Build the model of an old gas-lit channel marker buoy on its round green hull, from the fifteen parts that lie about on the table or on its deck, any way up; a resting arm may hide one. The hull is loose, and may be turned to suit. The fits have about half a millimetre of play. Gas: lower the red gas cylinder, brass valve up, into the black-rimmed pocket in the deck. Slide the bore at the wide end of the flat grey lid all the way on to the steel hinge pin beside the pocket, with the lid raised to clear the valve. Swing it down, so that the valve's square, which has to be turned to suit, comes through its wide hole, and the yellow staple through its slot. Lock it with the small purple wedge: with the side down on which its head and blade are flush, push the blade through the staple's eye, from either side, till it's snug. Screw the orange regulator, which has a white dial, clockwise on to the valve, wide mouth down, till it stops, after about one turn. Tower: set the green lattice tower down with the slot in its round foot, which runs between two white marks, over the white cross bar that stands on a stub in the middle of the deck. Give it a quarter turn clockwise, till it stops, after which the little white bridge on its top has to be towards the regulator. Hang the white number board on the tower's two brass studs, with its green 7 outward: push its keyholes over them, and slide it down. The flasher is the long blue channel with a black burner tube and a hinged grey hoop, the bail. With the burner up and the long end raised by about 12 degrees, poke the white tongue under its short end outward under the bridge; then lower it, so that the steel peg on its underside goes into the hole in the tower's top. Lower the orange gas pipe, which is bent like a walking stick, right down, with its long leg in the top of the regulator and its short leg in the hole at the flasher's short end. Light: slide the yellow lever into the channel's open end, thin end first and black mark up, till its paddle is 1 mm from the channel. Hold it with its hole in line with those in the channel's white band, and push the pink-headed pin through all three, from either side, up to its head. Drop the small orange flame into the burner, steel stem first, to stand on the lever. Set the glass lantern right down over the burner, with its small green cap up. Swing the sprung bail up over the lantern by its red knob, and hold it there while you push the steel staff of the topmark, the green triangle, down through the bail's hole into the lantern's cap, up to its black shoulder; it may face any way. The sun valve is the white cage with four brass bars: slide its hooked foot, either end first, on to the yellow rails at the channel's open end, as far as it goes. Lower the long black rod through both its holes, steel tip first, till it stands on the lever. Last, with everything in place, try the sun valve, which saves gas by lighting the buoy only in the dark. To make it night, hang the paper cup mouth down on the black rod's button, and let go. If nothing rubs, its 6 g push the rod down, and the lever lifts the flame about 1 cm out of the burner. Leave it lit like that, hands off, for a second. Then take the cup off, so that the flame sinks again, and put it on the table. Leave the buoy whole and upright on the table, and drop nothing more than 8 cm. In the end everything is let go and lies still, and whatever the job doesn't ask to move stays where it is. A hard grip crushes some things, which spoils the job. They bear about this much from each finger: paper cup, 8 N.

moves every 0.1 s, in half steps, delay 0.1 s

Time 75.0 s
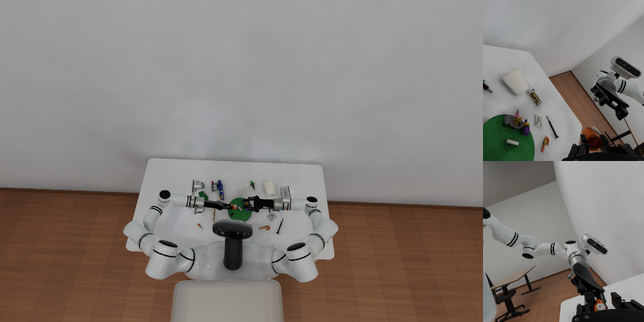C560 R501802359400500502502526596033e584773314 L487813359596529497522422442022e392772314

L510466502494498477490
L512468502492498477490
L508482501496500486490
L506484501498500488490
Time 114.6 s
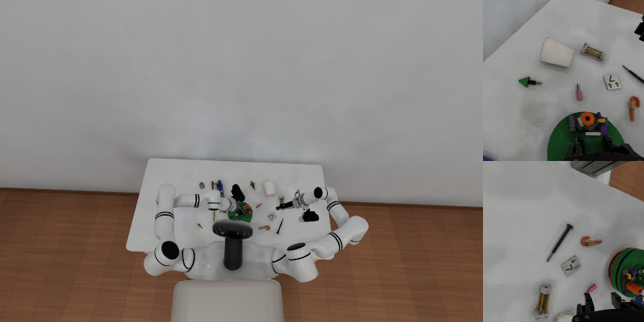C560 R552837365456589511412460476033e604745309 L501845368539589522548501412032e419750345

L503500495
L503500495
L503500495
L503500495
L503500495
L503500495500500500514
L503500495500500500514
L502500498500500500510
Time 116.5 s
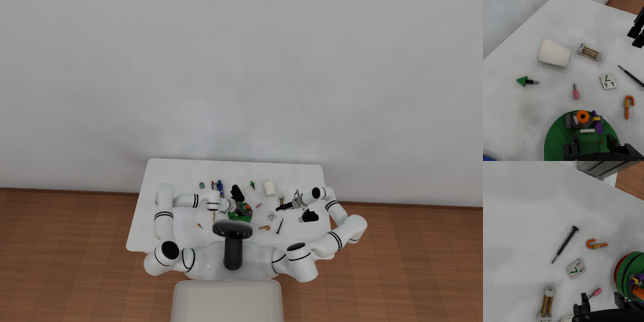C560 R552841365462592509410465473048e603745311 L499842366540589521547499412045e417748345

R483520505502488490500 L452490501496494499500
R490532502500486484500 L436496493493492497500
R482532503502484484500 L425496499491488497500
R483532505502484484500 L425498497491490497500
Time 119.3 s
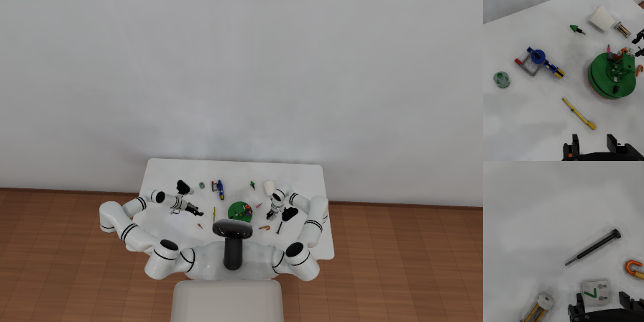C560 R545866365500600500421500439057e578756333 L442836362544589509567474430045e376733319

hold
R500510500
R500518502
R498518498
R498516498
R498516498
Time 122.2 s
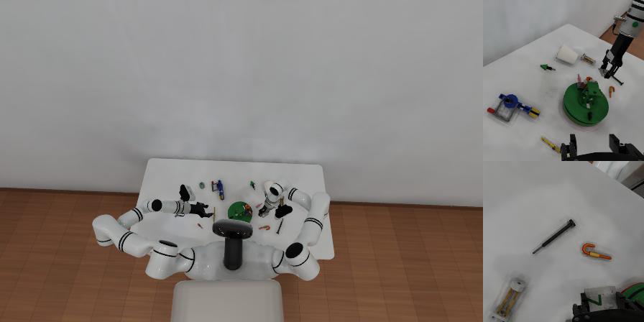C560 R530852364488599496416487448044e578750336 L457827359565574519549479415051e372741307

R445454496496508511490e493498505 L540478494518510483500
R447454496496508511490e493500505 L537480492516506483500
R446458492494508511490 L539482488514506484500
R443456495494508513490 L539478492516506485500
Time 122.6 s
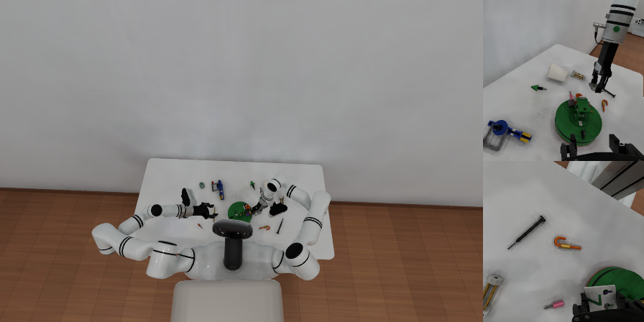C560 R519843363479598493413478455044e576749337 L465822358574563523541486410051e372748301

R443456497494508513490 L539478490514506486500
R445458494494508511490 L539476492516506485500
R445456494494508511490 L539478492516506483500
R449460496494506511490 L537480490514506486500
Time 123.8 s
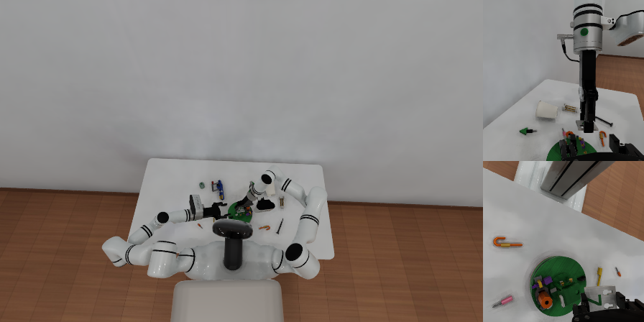C560 R496825361462592487414460470044e571746340 L482816357585544528532499405051e378764294

R488490500 L512502502504500497500
R488490500498502502490 L512500502
R486490498 L510500502
R492494499 L507500503
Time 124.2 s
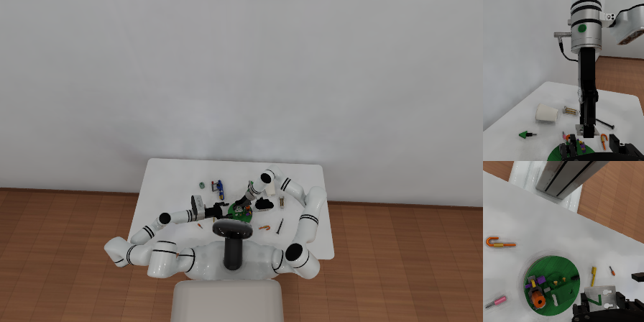C560 R494823360460591487414458471044e570745341 L484816357586543529532500405051e379765294

R496498501 L504498501
hold
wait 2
L513504504502502500500
L524508509
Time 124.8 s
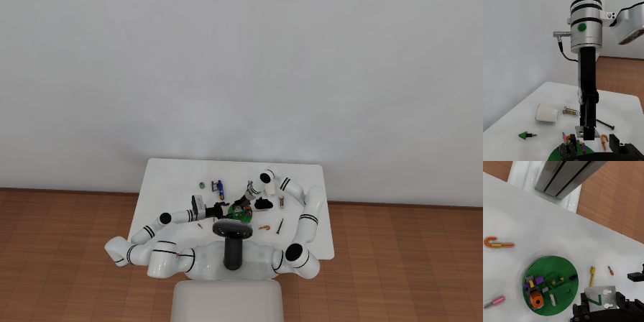C560 R493823360460591487414458471044e570745341 L484817358586543529532500405051e379766295

L524508509
L519506507
L515506506
L513504506
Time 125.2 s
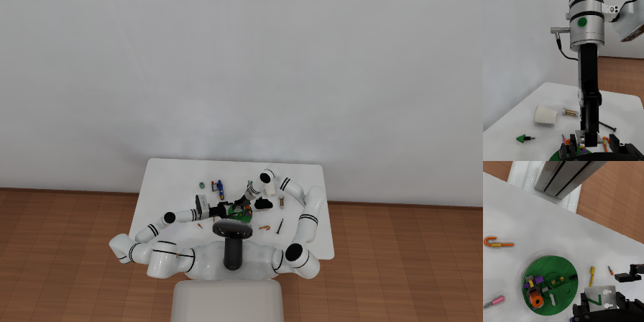C560 R493823360460591487414458471044e570745341 L489818359586542529532500405051e381768298

L513504506
L513506506
L513504504
L507502503500502500475
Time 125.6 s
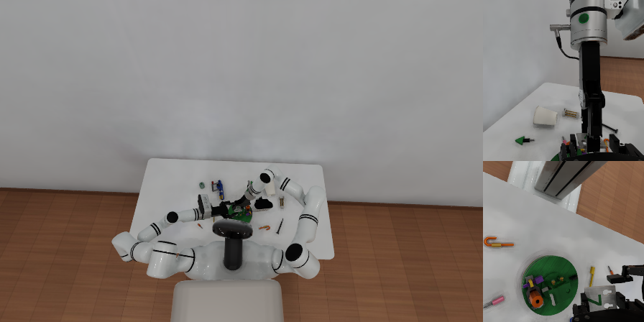C560 R493823360460591487414458471044e570745341 L491819360586542529532500405051e383769300

L502500502500502500475
L500500500500500500485
L502500500500500500489
L502498500500500500489
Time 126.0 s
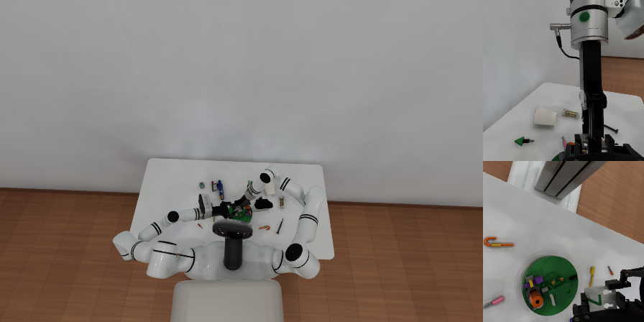C560 R493823360460591486414458471044e570745341 L492820360586542528531501405038e383769300

L502498500500500500489
L500498500
L500498500
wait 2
R500500500500500502514
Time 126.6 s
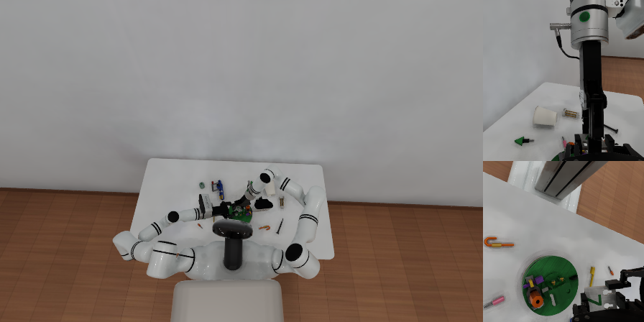C560 R493823360460591486414458471044e570745341 L492820360586543528531501405038e383769301

R500500500500500502511
R502500500500502500507
hold
hold
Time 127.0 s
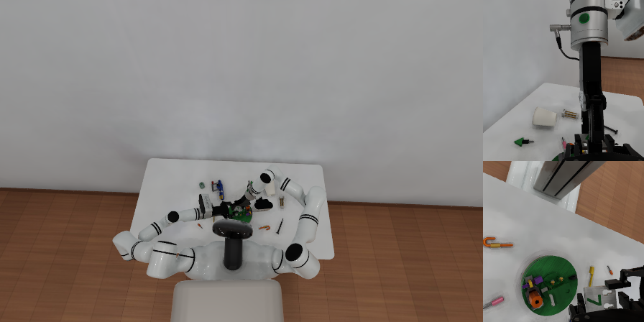C560 R493823360459590487414457472054e570745341 L492819360586542528531501405038e383769301

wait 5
R515474504500498500500
R528448508502496500500
R522458509
R529488504510486502500
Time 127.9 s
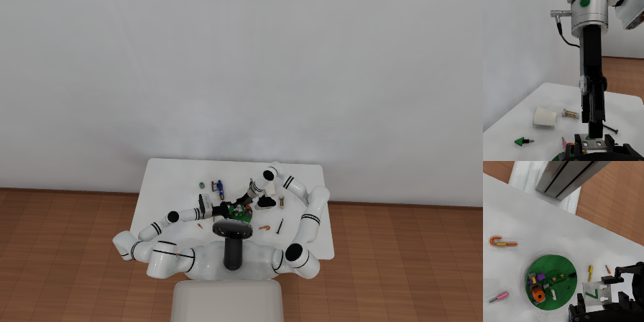C560 R496817361459590487415457470054e573743340 L492819360586542528531501405038e383769301

R540502498517472504500
R548510499519472503500 L502496498508506513490
R542514500519472503500 L504492497514514526490
R542518498517472504500 L505482505523518531490
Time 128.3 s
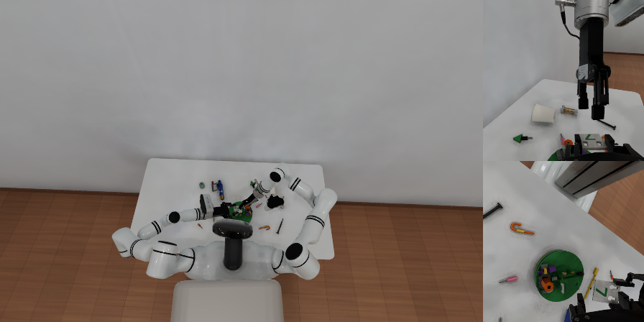C560 R504817361459591490424460449054e579742337 L492820358584547526529503404038e382765305

R542516498517470506500 L502482512525520533490
R542516498519472503500 L507482509527526532490
R542516498519474503500 L508496499521524531490
R542516498519470503500 L513504490515522530490
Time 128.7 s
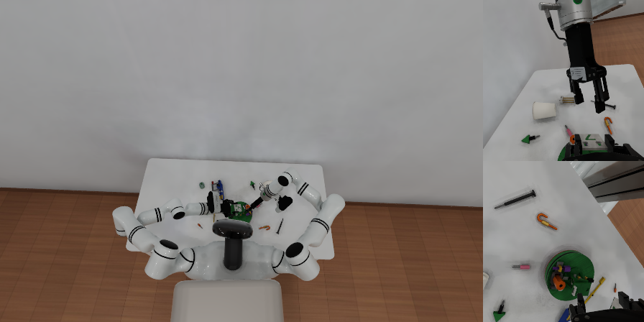C560 R512821361458591493440467427054e586744332 L493818360575562523513521403038e383751321

R544518499518472501500 L519504491514522528490
R542516498518472501500 L521504491514524528490
R542516498519472503500 L519504491512526528490
R542518498518472501500 L519506491510526527490
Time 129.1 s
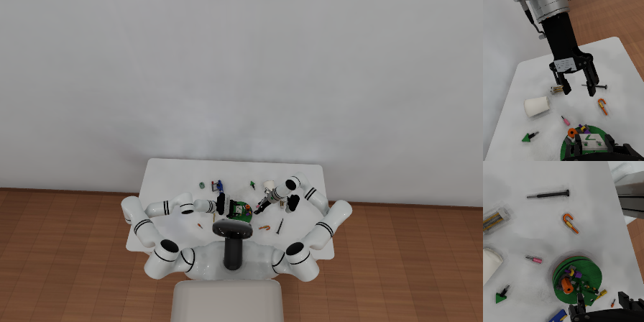C560 R520824360458591497460479411054e592746325 L495820358563575519492531405038e391748332

R542518498518474501500 L519506493510526527490
R540516498518472501500 L519508491508526527490
R544518495518472499500 L521508491508528527490
R542516498518472501500 L519510489506528527490
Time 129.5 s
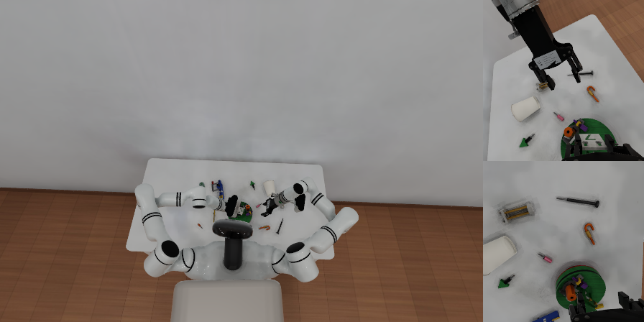C560 R529828360457591501482492402054e597747319 L498822357549586514468533411038e404741342

R542516498518472501500 L519508489504528528490
R542518498518474499500 L519512489504528526490
R542518498518474499500 L519514489504528526490
R542518498520474499500 L516520487502528526490
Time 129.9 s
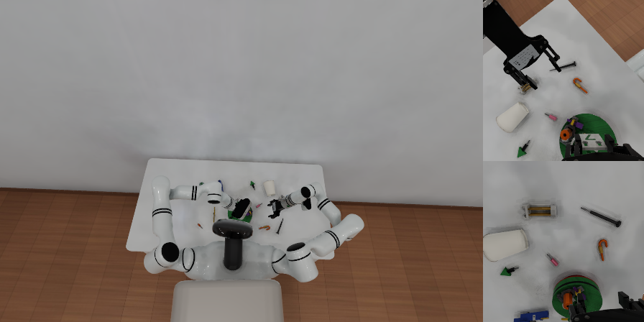C560 R537831359457590504506508400054e601749312 L501824356534594509445527421038e420735348

R544518497518474499500 L518524487500530524490
R544518495518472497500 L514538486500530524490
R542516498518474497500 L512546486498528525490
R538514498516478500500 L510554486497524523490
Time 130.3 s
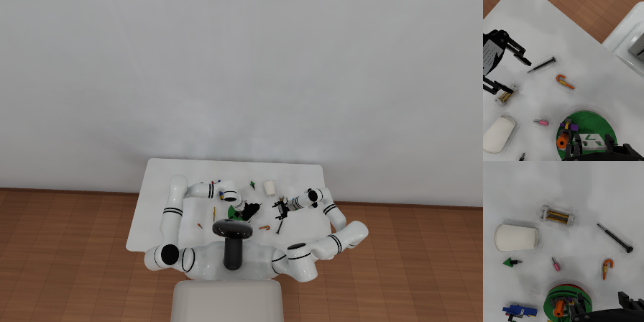C560 R545834359457590508529522407054e604750306 L503830355517598505426516435038e437735349

R530512499512484500500 L508552489496520517490
R524512498510488498500 L504546487496516513490
R516506500508490499500 L503534491498510510490
R510504500 L500524498497508509490
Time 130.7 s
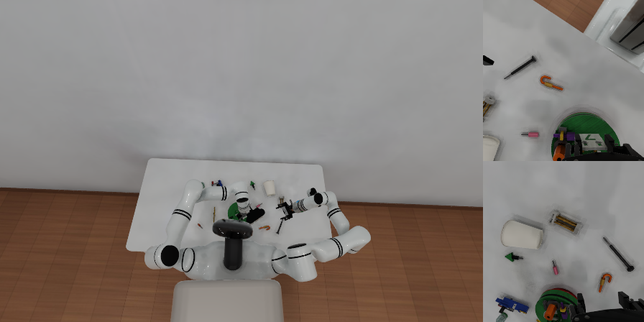C560 R551837359456589511541531414054e605751301 L504840355506600502416506446038e449740346

L497520505497506505490
L495516507499504504490
L495514505499504504490
L494512503499506504490
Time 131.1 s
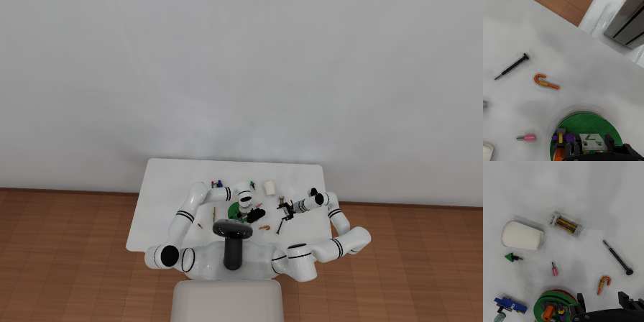C560 R552837359456589511542531415054e605751301 L503844356502600500414502449038e452742345

L495512505
L497512505498504502490
L497510505
L500506498
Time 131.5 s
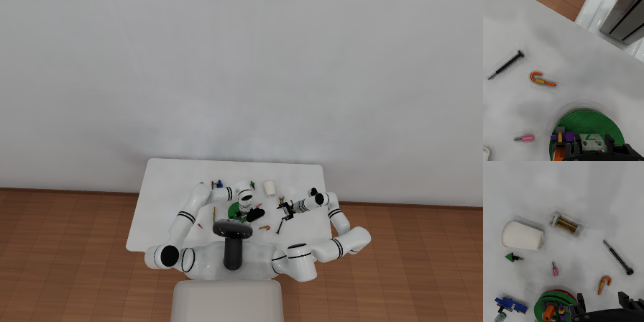C560 R552837359456589511542531415054e605751301 L502846358501600500412500452038e454744344

L501502496
hold
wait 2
L498502502
L495502507502500502490
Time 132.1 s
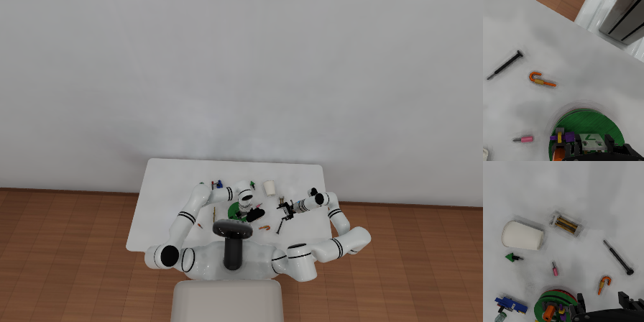C560 R552837359456589511542531415054e605751301 L502846358500600499412500452038e454744343

L495502507
L497500507
L497500507
L497500507
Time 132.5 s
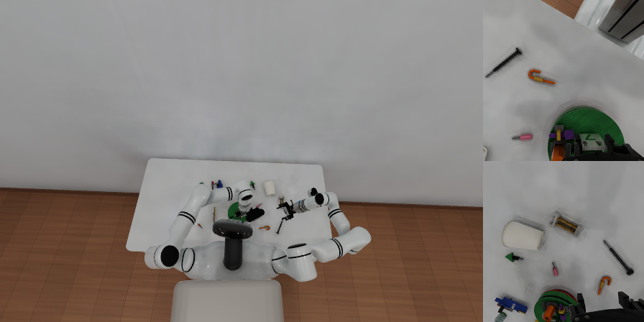C560 R552837359456589511542531415054e605751301 L501846359500600500412500452038e454744343

L497500509
L495500509
L495500507
L497500509
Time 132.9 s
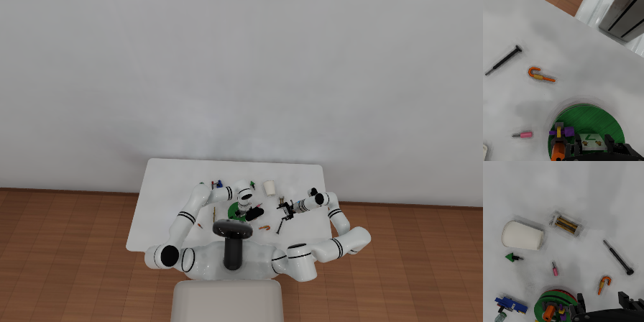C560 R552837359456589511542531415054e605751301 L501846360499600500412500452038e454744344

L499500506
hold
hold
hold
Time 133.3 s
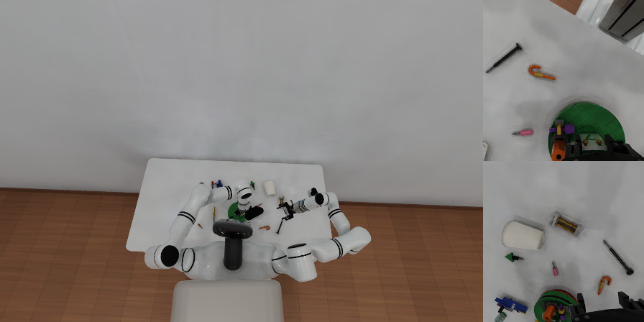C560 R552837359456589511542531415054e605751301 L500846361500600500412500452038e454744344

L500504500
L500508500
L500512500
L498512500
L498508500
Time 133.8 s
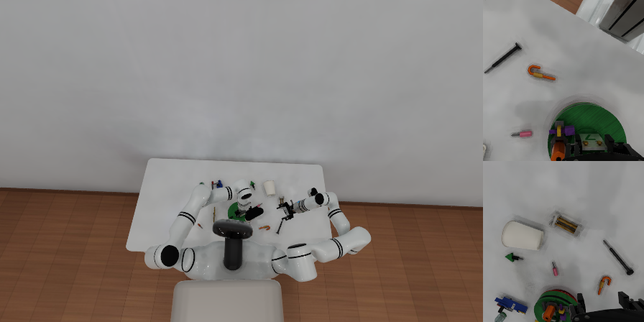C560 R552837359456589511542531415054e605751301 L500848360500600500412500452038e454745343

hold
hold
hold
L500500502500500500514
L500500502500500500510
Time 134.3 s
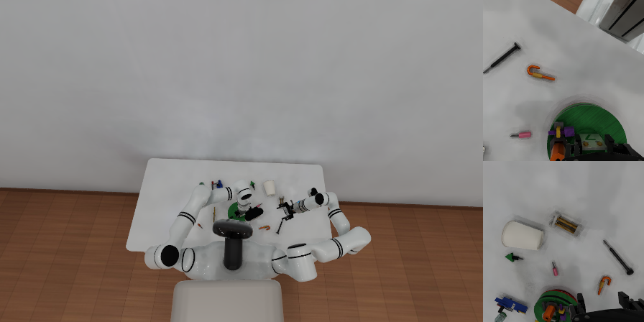C560 R552837359456589511542531415054e605751301 L500849360500600500412500452039e454745343

L500500500500500500507
hold
hold
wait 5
R500500500506486499500 L497470505504502497478
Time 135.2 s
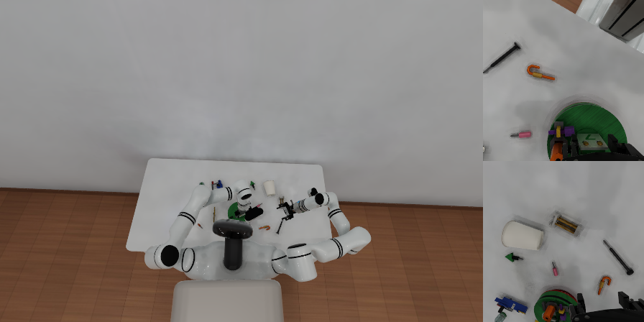C560 R552837359456589511542531415054e605751301 L500849360500600500412500452047e454745343

R500498500514474498500 L493442509507502495478
R498498500510482498500 L491452518506502497487
R498500498508482497500 L479460534513504494490
R500500500512474496500 L470456543523506488492
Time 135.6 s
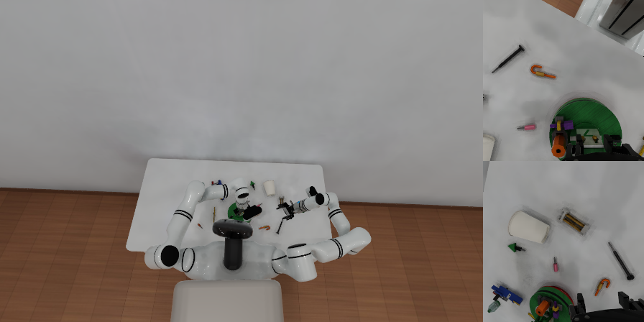C560 R552837359456589511554536424054e605751301 L499841362503600504411504454031e448740346

R498500500512478496500 L466464544521506491500
R500500500510482497500 L463480552517504491500
R498500500512478498500 L458494555515504492500
R500500502512478498500 L450498560515504494500
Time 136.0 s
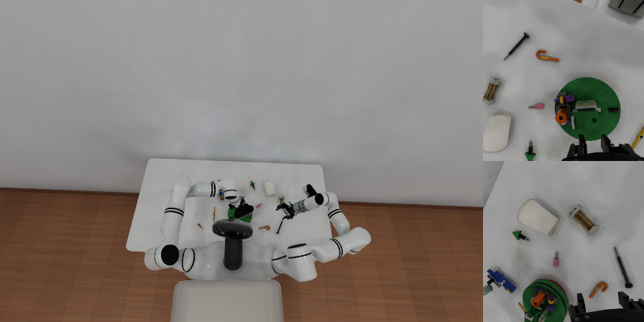C560 R552837359456589511567541438054e605751301 L493835370510598517410516460027e435734349

R500500500510478498500 L454498558517504491500
R500500500512478496500 L452500558517504491500
R500500500512480496500 L452502556515504494500
R498498502512478498500 L452504556515502494500
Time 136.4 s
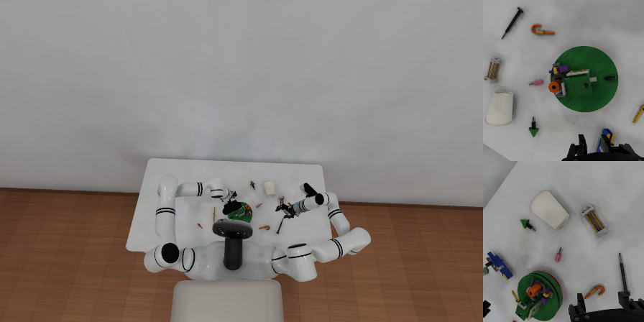C560 R552837358456589511577544454054e605752300 L483835382516595528410526466027e422734349

R500498502512476496500 L452508556517504491500e437524483
R500500500510478497500 L452508554517504493500e438528481
R498500500512478496500 L451514552515502494500
R500500500512478498500 L455516553515504492500
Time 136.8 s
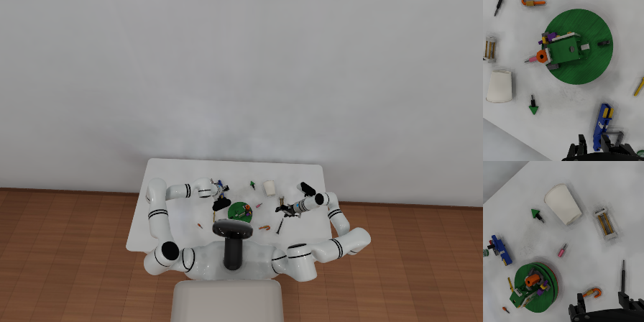C560 R552837358456589511585545472054e605752300 L475837393522589539410534473027e411738346

R498500500512478498500 L451516552515502494500
R500500500510478497500 L456532545515502494500
R500500500512476496500 L465546538517504493500
R500500502510480498500 L470550527513502494500e477564467
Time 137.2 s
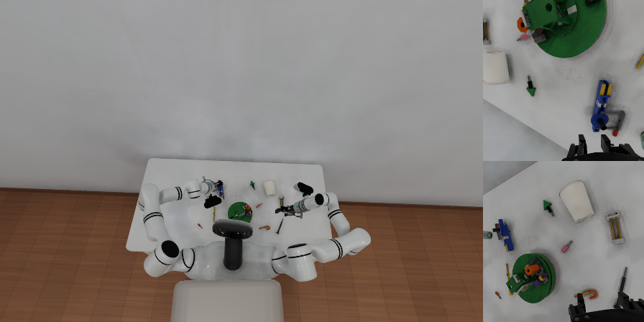C560 R552837358456589511589545491054e605752300 L466841404528583549411542480027e403744341

R498500502506490499500 L485532510507502495500
L492530503506500497500
L497532507506502497500
L497534505504502497500
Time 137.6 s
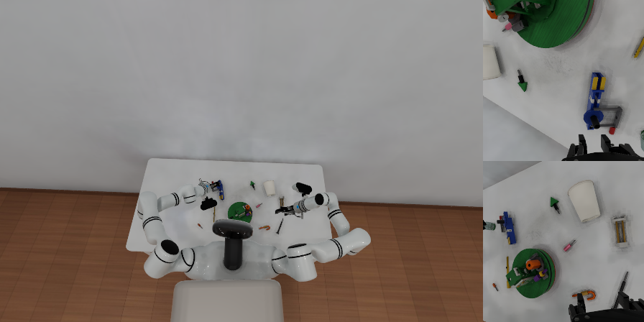C560 R552837359456589511590544499054e605752300 L462848408531578554412545485027e400753336

L498526502504500497500
L500520500504500497500
L500518500
L498516502504502499500
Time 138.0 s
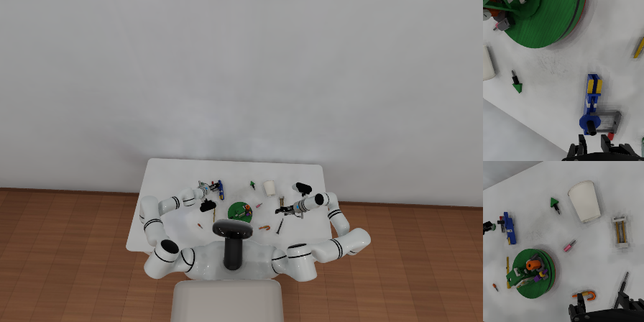C560 R552837359456589511590544499054e605752300 L462853409532576556413547486027e401759334

L500514502
L498516500502500498500
L500512502
L500508500
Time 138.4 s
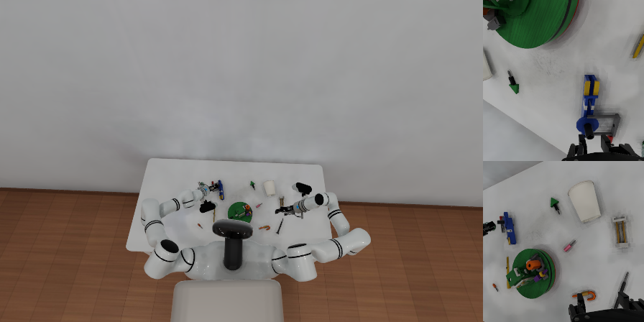C560 R552837359456589511590544499054e605752300 L461856409533575557413548488027e402762333

hold
hold
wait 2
L505510507
L508518513
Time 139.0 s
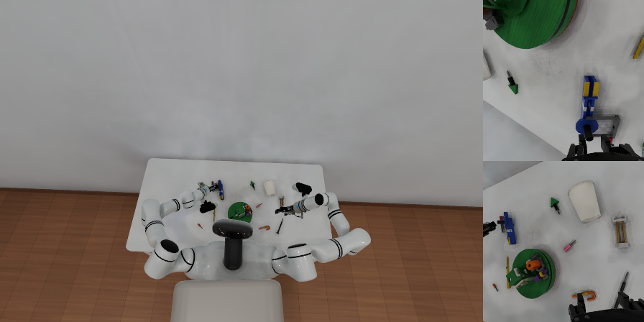C560 R552837359456589511590544499054e605752300 L461857410533575557413548488027e402762332

L514516514
L516510510
L511508508
L509510509
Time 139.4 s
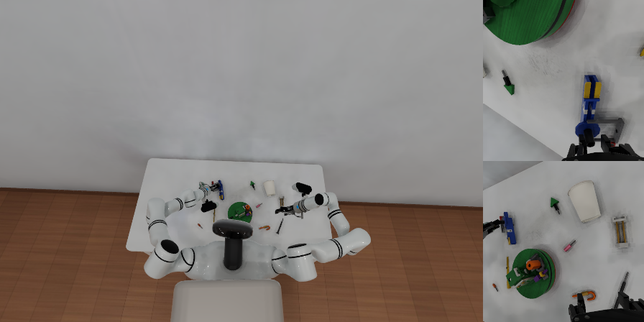C560 R552837359456589511590544499054e605752300 L462861412533575557413548488027e407763334

L509508509
L511508508
L509506507
L507500505502502500480
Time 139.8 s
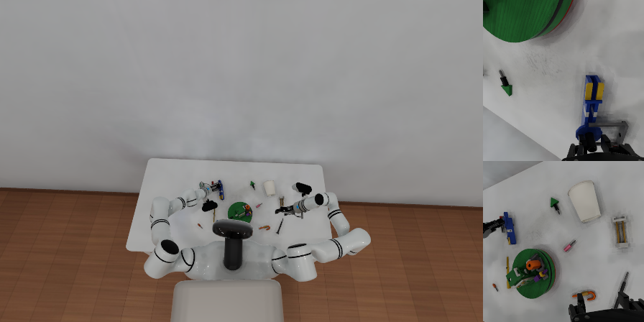C560 R552837359456589511590544499054e605752300 L463863413533575557413548488027e410764335

L504498501502502500480
L500500500500500500490
L500500500500500500494
L500500500500500500493
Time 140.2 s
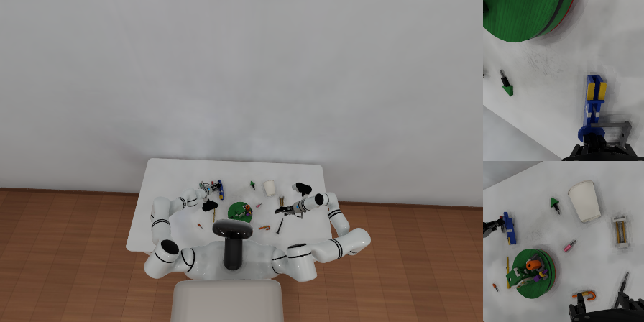C560 R552837359456589511590544499054e605752300 L464863414534575557413548489014e411764335

L500500500500500500493
hold
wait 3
R500500500506488499500 L500470500
R502500500512476496500 L502440498500502502490
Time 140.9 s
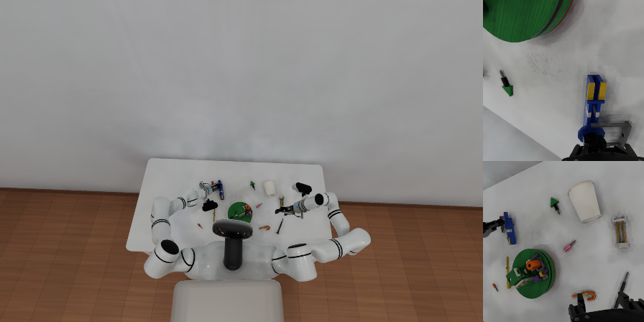C560 R552837359456589511590544501054e605752300 L464862413534575557413548489014e410763336

R500500500508484499500 L495448505
R500498500506486499500 L490448503501508508490
R500500500508484499500 L501436494500514512490
R500500500508482497500 L506420499502516514490
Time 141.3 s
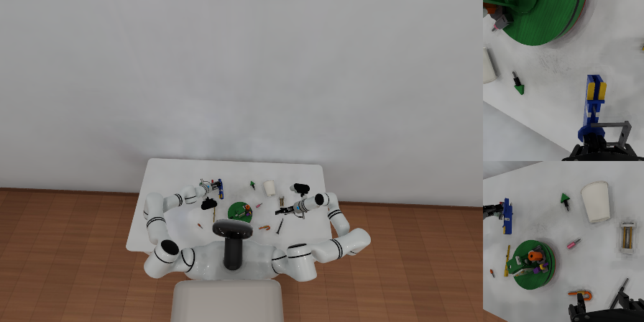C560 R552837358456589511589542517054e605752300 L465851411534576555411545492014e405755338

R500500500506490499500 L498446502503512510490
R498498500506486499500 L503450495502514512490e491460507
R500498500510478498500 L513446476500522516490e493450509
R498498502508482499500 L519448481500518510490
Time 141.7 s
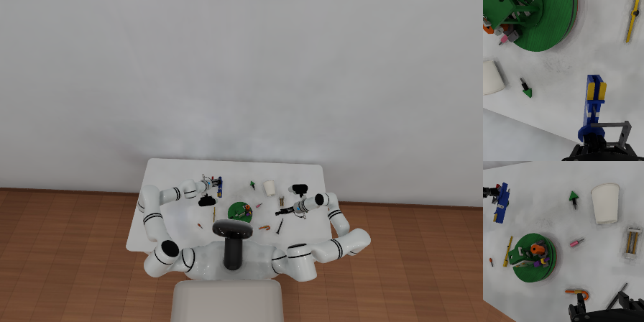C560 R552837358456589511587539530054e605752300 L467840409533579551407536504014e403744341

R500500502510482497500 L516462475500522516490
R500500500514474496500 L528464459501528520490e507468507
R498500500508484499500 L526472472502518510490e498494500
R500500502508486499500 L519486467500516510490
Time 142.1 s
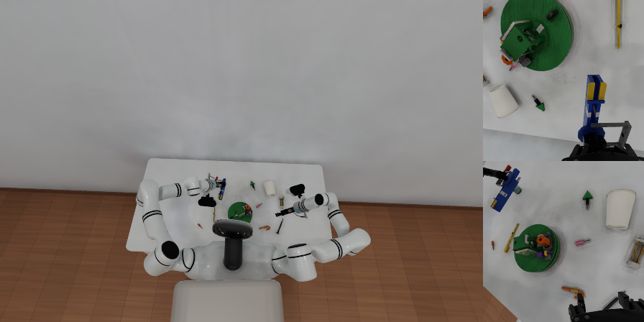C560 R552837358456589511582534546054e605753300 L473832402533583545406527521014e405735344

R500498502512476498500 L523490452499526518490
R500498500508484499500 L531486465500522510490
R500500500508484499500 L527486468502520510490e511498504
R500500500512476496500 L527488451500528516490e515496506
